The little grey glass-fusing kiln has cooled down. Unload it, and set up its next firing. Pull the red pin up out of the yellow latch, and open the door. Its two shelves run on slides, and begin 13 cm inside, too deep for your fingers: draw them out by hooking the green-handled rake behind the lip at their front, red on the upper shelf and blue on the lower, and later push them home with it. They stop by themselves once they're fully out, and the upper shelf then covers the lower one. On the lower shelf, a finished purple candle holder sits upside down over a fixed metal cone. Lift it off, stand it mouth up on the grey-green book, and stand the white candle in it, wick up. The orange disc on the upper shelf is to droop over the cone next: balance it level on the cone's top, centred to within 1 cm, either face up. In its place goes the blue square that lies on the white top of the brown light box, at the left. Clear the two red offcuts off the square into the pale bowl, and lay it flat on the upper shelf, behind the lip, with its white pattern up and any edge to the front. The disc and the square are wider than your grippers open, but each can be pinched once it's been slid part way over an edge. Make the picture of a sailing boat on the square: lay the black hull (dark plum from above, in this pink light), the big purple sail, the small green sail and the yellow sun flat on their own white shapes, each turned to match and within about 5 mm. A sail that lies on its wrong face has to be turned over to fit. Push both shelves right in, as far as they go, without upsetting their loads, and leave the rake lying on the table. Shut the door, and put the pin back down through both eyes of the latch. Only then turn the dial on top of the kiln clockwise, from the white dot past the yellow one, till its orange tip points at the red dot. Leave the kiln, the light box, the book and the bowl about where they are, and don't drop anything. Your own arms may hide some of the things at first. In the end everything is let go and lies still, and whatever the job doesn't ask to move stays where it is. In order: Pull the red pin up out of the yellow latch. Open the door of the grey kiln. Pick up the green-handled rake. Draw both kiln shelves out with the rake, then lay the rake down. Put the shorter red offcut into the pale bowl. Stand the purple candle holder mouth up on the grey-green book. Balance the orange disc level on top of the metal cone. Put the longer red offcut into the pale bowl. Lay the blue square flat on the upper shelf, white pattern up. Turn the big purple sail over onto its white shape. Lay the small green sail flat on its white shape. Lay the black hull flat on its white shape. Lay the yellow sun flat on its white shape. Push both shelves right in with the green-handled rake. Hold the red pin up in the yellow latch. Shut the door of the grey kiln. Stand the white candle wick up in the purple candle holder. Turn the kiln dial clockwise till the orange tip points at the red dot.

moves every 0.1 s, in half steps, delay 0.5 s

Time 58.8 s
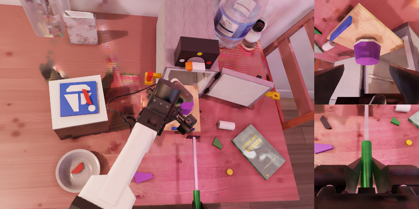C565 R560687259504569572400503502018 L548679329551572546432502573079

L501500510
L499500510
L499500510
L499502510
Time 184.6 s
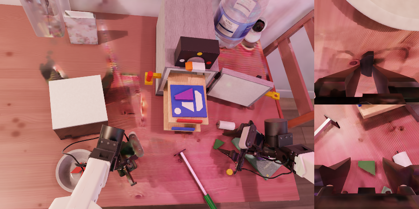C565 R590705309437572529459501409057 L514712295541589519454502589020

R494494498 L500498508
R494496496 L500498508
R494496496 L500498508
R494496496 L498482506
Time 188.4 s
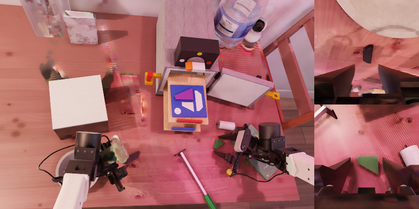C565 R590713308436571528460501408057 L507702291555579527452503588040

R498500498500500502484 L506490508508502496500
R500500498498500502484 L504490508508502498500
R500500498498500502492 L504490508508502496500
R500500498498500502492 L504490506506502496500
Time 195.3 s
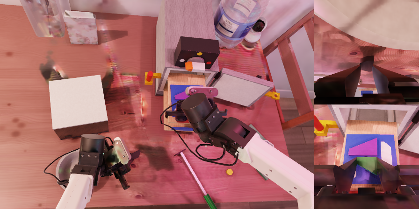C565 R555673329496572570400500495035 L514707294562571532453501588020

R504496504 L502476508
R504498502 L502482508
L502488508
L504490508506500498490
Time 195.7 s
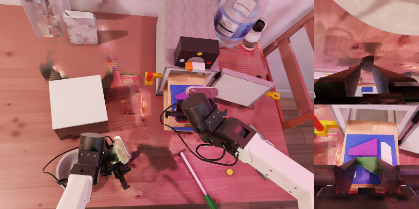C565 R555673329496571570400500495035 L514704294562572531453502588020

L503490510506500498490
L501490510506500498490
L501490510506500498490
L504490508506500498490
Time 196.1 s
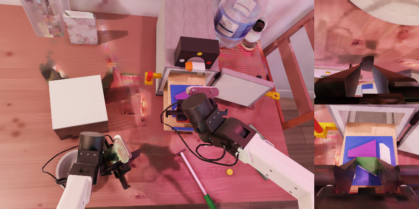C565 R555672330497571571400500496035 L514702294562572531453502588020

L504490508506500498490
L501490510506500498490
L503490510506500498490
L503490510506500498490
L501490510506500498490
L502490508506500498490
R500508502 L504490508506500498490
R500516502 L504490508508500498490
R500520502 L501490510508500498490
R498520500 L501490510506500498490
R498512500 L503490510506500498490
R498506500 L504490508506502498490
R498504502498500500514 L504490508506500498490
R498504500498500498508 L504490508506500498490
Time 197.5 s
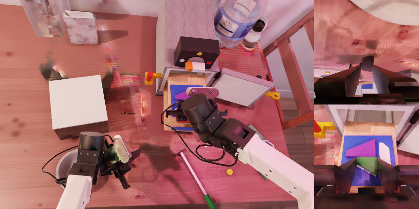C565 R556674330497570571400500496035 L514702294562572531453502588020

R498504500 L503490510508500498490
R500504498 L501490510508500498490
R500504498 L501490510508500498490
R500504498 L502490508506500498490
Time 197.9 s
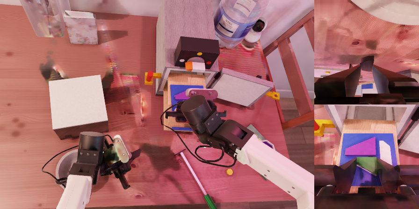C565 R556675330497570571400500496036 L514702294562572531453502588020

R500488494 L504490508506502498490
R501470490 L504490508506502498490
R501450478 L504490508506500498490
R502438466 L503490510508500498490
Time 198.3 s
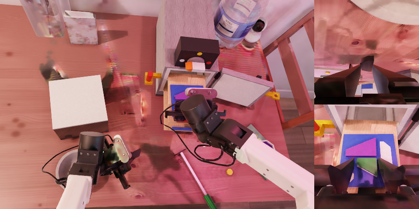C565 R555675330498570571400500497043 L514702294562572531453502588020

R502444466 L501490510508500498490
R502458470 L502490508508500498490
R503482480 L502490508506500498490
R505494490 L503490510506500498490
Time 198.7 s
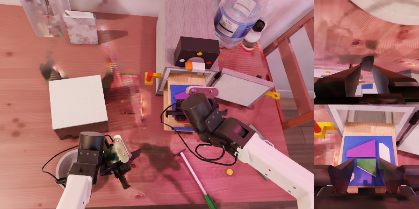C565 R556672330498570571400501496043 L514702294562572531453502588020

R500500496 L503490510506500498490
L503490510506500498490
L504490508506500498490
R500502496 L502490508506500498490
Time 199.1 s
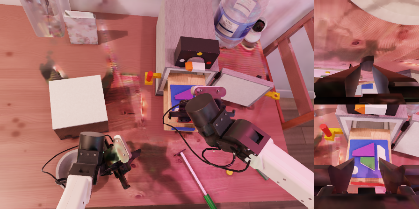C565 R555662325497570571400501496043 L514702294562572531453502588020

R500504496 L502492508506500498490
R500502498 L502492508
L502492508
L502492506
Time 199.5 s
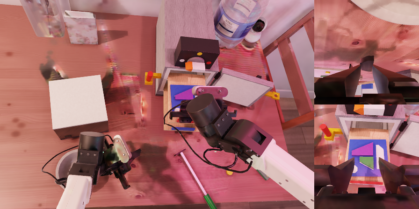C565 R556661324498570571400501496043 L514702294562572531453502588020

L502492506
L502492506
L502492506
L502492506
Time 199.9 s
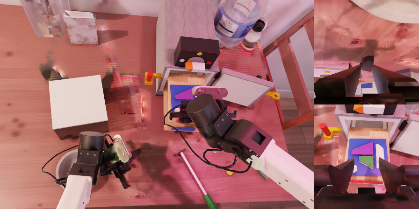C565 R556661324498570571400501496043 L514701294562571532453502588020

L502496504
hold
hold
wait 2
R513516479500506502500 L515474511500492500490
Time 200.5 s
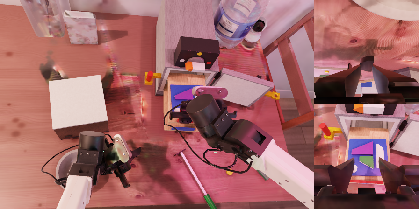C565 R556661324498571571400501496043 L514701295562571533453500588020

R528530460500514502500 L531450522500482500490
R524520469500512502500 L525460521500484500490
R522516469502512502500 L519464521498480502490
R530526460502516502500 L525456525496476502490
R539532450502518502500 L534438534500474502490
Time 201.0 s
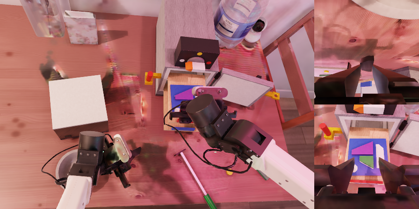C565 R556662323499571571400501497043 L514700295563570534453500588020

R526520467502514502500 L519460523498480502490
R526518467504514502500 L519462523498478502490
R534528458502516502500 L524454527498474502490
R541534448502518500500 L534438534500472502490
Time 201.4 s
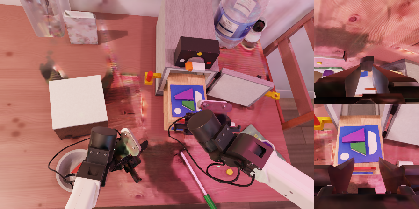C565 R562667316504571570400501504043 L520692299559570540444500583020

R528522466502514502500 L519460523498478502490
R530522464502514502500 L517464523498478502490
R537528456502518500500 L522458527498474502490
R543534446500520500500 L534442534500472502490
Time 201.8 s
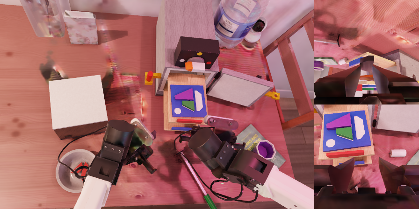C565 R567673308510571570401501513043 L525683304554570546434500575020

R530522464500514500500 L519462525500478502490
R532520464502514500500 L519478525498476502490
R537528456502516500500 L526480530498472502490
R545536446500518500500 L538474536500468502490
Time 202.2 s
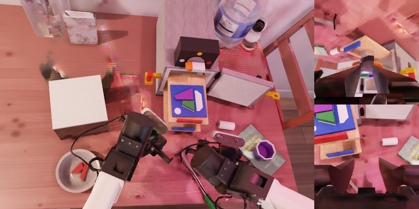C565 R573678299516571569402500522043 L531673308547570553425501566020

R532522464502514500500 L520482527502476502490
R532520464502516500500 L518496527500474502490
R539528456502518498500 L526502534500472502490
R547536445500518498500 L538504538502468502490
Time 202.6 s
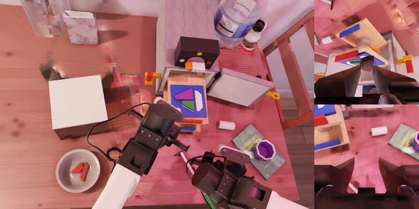C565 R579684291522571567405500531043 L537666313540571558417501555020

R532520464502512498500 L521504525502476502490
R528516472502512500500 L524508529502472502490
R530518470502512500500 L536512540500466502490
R530518470500510498500 L534516536500468502490
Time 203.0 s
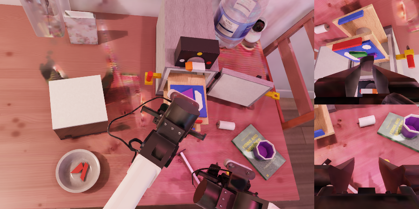C565 R584689283527571565408499539043 L543663318531571563410502543020

R517508483500506498500 L524518529500470504490
R508502492 L520510529502472504490
R508500496 L521512525502476504490
R508498496 L515512521502478504490
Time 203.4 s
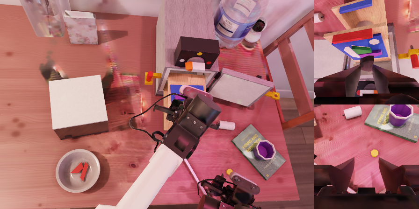C565 R589694275532571563411499546043 L551664324521571567404502528020

R508498498 L507508518502482504490
R508498498 L505506514502486504490
R506500496 L503506512502488504490
R506500498 L503506512502488504490
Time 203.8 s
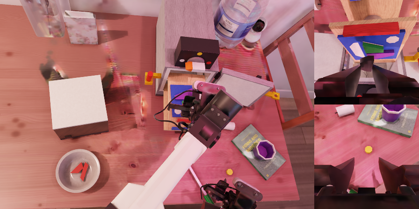C565 R591696273534571562413498549043 L558667330511572569401502513020

R506500498 L503508510502488504490
R508498498 L505508510502488506490
R508498498 L503506510502490506490
R508500496 L498506506502492506490
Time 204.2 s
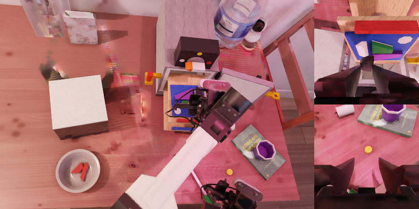C565 R591696273534571562413498549043 L561668333505572569400503504020

R508500498 L492504504502494506490
R508500498 L492502504504496504490
R506500498 L494502504504496504490
R506500498 L494500504504498504490
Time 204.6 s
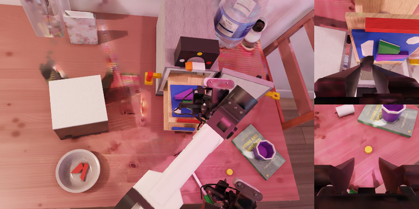C565 R591696273534571562413498549043 L563669334502572569400503499020

R508500498 L496496506
R508500498 L496496506504498504490
R508498498 L496496504
R506498498 L494498504502498504490
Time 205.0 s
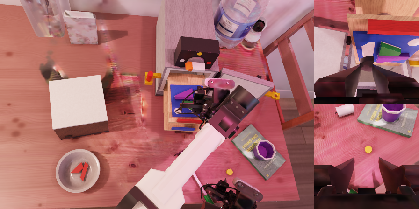C565 R591696272534571562413498549043 L563670334500573569400502498020

R506500498 L494500504502498504490
R508500496 L494500504502498504490
R508500496 L494502504502498504490
R508500496 L494502504502498504490
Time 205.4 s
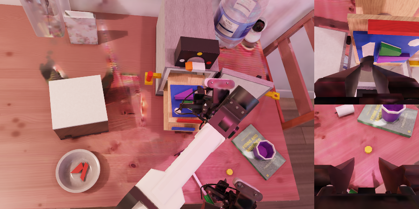C565 R591696272534571562413498549043 L563670334500572569400503498020

R515516513 L494510502502498504490
R524534527498502496500 L494518500502498504490
R524546539 L496518500
R520546541 L498514500504498502490
R518544541500498500500 L498506502506498502490
R518544539 L498500504506498502490
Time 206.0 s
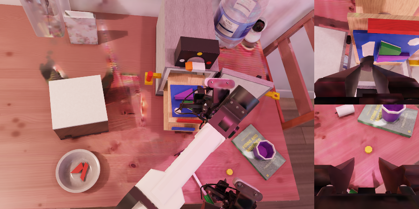C565 R592696273534571562413499549043 L563670334500572569400502498020

R511540527 L496494504504498502490
R505536518 L494494504504496504490
R501520510 L494496504504496504490
R502508504 L496496504504498504490
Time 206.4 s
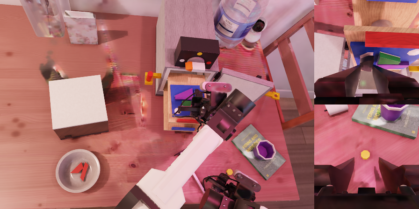C565 R596705279536571560414500551043 L563674333500573568400502498020

R500500500500500500492 L496498504
R502502500500500498492 L496498504
R502502498500500498484 L496498504
R502500498500500498484 L496498504
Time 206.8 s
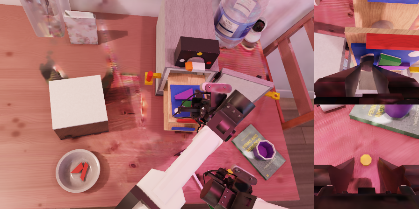C565 R599712283536571561414500551043 L563674333500573569400502498020

R502498500500500498484 L496498504
R504498500500500498485 L496498502
R504500500500500498487
R504500500500500498488
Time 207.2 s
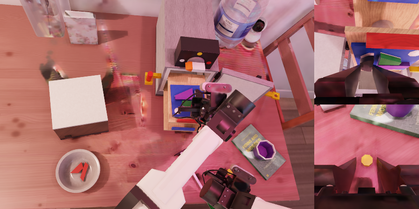C565 R598713284535571561414500551034 L563674334500573569400502498020

R504500500500500498492
R504500500500500498492
R504484500500500498492
R504470498
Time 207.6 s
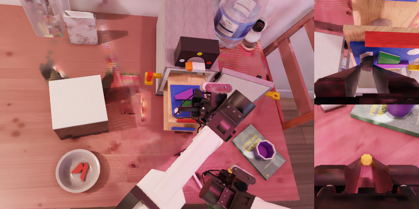C565 R598713284535571561414499551019 L562674334499572570400501497020

R504466500
R504474498
R504480498
R504482498
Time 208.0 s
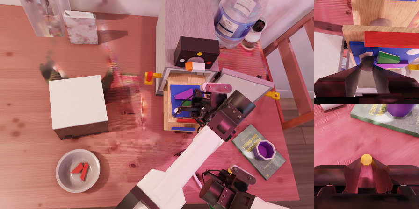C565 R598713284536571561414500551019 L562674334498572570400501497020

R502482500
R502482500
R502482500
R502484500
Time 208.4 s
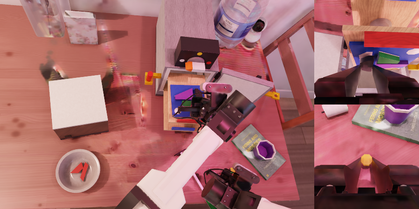C565 R598707284536571561414500551019 L562674334498572570400500497020

R502490500
R502496500
hold
hold
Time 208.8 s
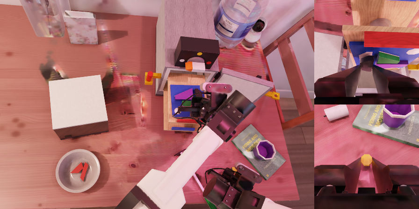C565 R598704284536571561414500551019 L562674334498572570400500497020

L500504500
L500510500
L500506500
hold
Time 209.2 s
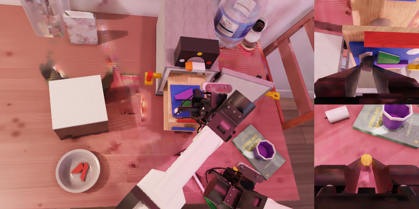C565 R599703284536571561414500551019 L562674334498572570400500497020

L500500500500500500514
L500500500500500500506
hold
hold
hold
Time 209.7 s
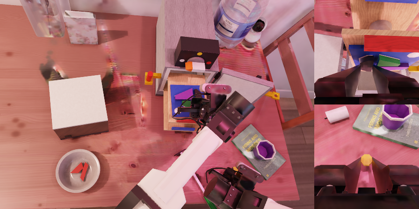C565 R599703284536571561414500551019 L562675334498571570400500497020

hold
hold
L500482496
L500466494
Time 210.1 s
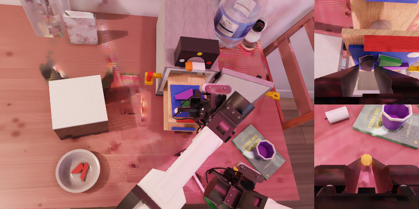C565 R599703284536571561414500551019 L562675334498571570400500497026

L501444482
L500438470
L498446466
L496454472
L495476484
L494492494
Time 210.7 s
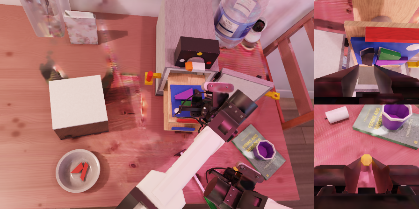C565 R599703284536571561414500551019 L563670333498571570400500497026

hold
hold
hold
L473500486
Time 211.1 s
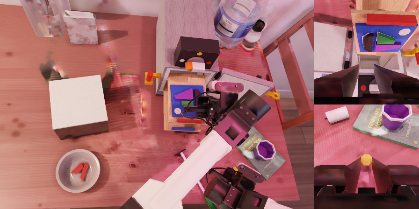C565 R599703284536571561414500551019 L563661328499571570400500498026

L446500471500502498500
L461492480
L463490484
L453504473500506500500
L440502465498506500500
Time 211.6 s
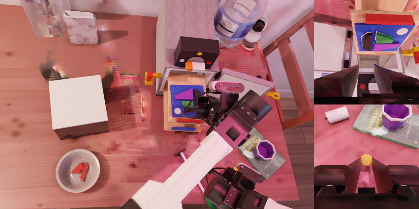C565 R599703284536571561414500551019 L562661327498572570400499498026

L461494480
L463498480502506498500
L452504471500508498500
L438498464500506498500
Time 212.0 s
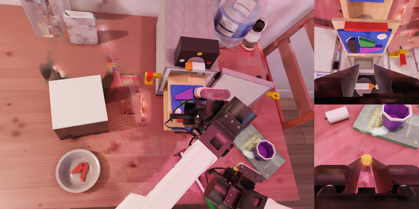C565 R599703284536571561414500551019 L552660322498571570400500498026

L461494480
R492486506500498500490 L463498478500506498500
R481472511498496502490 L452502469500508498500
R475464515498494502490 L438498464502508500500
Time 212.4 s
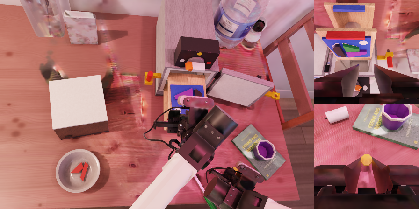C565 R599703284536571561414500551019 L542661316499572570400499500026

R483480509496494500490 L461496478502506498500
R479474511496492500490 L463500478500506498500
R469460516494492500490 L452502471500508498500
R461448522494490502490 L438498464500508500500
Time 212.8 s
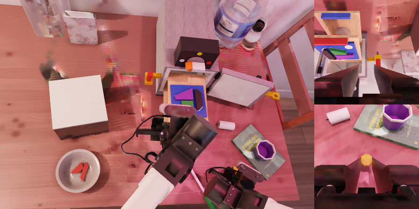C565 R598701285535571561414500550019 L532660311501572570400500502026

R475470513494492500490 L463496478502506500500
R473474514494490500490 L463498476500506500500
R465466520494488500490 L450502469500508498500
R454454527496488502490 L436498462500508498500
